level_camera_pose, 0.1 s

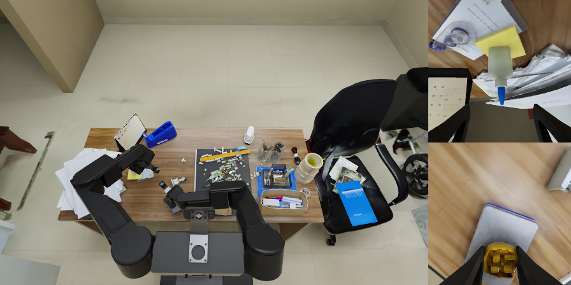R -212 1233 425, -16 98 14, 68 0 74, 34. L -419 1130 588, -56 81 20, -34 -1 -94, 68. Camera 1263, 0 84 54, 100 0 0
R447808356484598514568500574034 L395782397444581520466499406068

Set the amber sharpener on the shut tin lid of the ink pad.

R447810355484598514567500574029 L395783397444581520466499406069
